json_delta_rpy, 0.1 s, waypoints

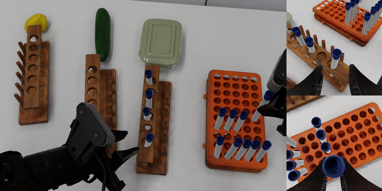R 335 -237 152, 20 45 -87, 91 -41 -1, 12. L 232 27 153, 52 -64 -57, -77 -63 0, 29. Camera 11 -25 739, 49 5 -87, 9 -100 0

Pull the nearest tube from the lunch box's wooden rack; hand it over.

{"right": {"position": {"x": -3.5, "y": 0.9, "z": -15.4}, "rotation": {"roll": 0.4, "pitch": 0.2, "yaw": -0.2}, "grip": 0.00}, "left": {"position": {"x": 6.0, "y": -7.1, "z": -3.4}, "rotation": {"roll": -0.6, "pitch": -0.5, "yaw": -0.3}, "grip": 0.30}}
